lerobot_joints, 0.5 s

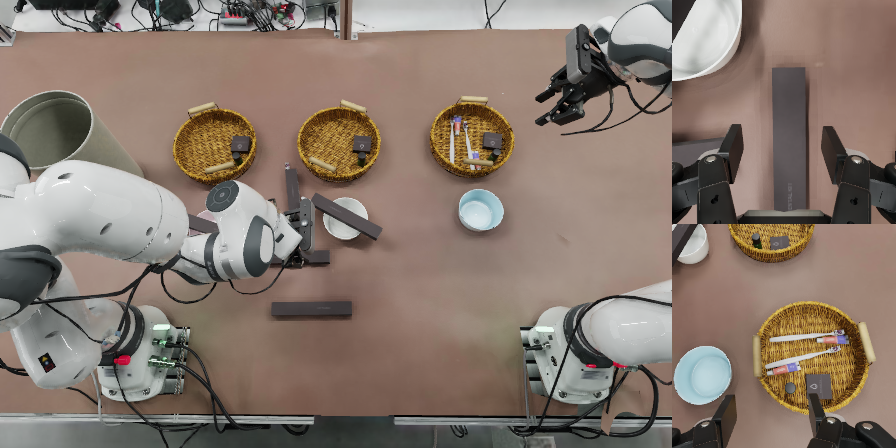R joints 17 -11 -18 -136 27 126 -96, 483 -439 272, 6 41 -91, 99 -16 -1, 60. L joints -57 9 -13 -152 -71 175 90, 208 118 68, 0 -34 -94, -100 -1 1, 61. Camera -93 26 1054, 35 1 -94, 0 -100 -1
{"right_j1.pos": 17.5, "right_j2.pos": -10.9, "right_j3.pos": -17.5, "right_j4.pos": -136.1, "right_j5.pos": 26.9, "right_j6.pos": 126.4, "right_j7.pos": -96.3, "right_grip.pos": 69, "left_j1.pos": -57.1, "left_j2.pos": 8.5, "left_j3.pos": -13.0, "left_j4.pos": -151.6, "left_j5.pos": -70.8, "left_j6.pos": 174.6, "left_j7.pos": 89.5, "left_grip.pos": 70}

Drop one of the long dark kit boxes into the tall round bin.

{"right_j1.pos": 17.5, "right_j2.pos": -10.9, "right_j3.pos": -17.5, "right_j4.pos": -136.1, "right_j5.pos": 26.9, "right_j6.pos": 126.5, "right_j7.pos": -96.2, "right_grip.pos": 69, "left_j1.pos": -55.6, "left_j2.pos": 12.8, "left_j3.pos": -15.7, "left_j4.pos": -148.6, "left_j5.pos": -82.8, "left_j6.pos": 177.0, "left_j7.pos": 101.0, "left_grip.pos": 70}
